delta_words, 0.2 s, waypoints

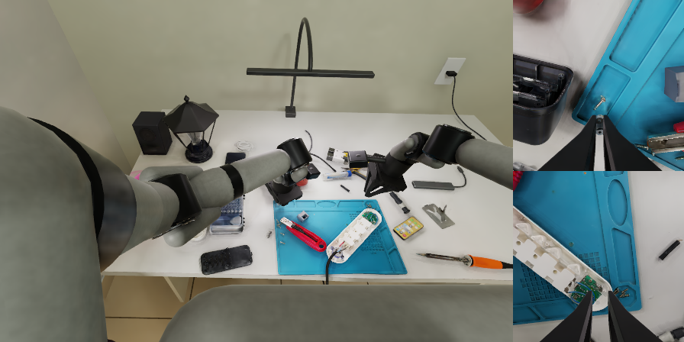R 307 532 430, -26 97 0, 14 4 99, 13. L 80 605 453, 6 99 14, 47 10 -88, 6. Base. Camera 639, 1 73 69, 100 -1 0

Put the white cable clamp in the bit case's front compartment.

R right 0 tipaway 0 open 1 L left 1 near 1 tipaway 0 close 5 B500500500
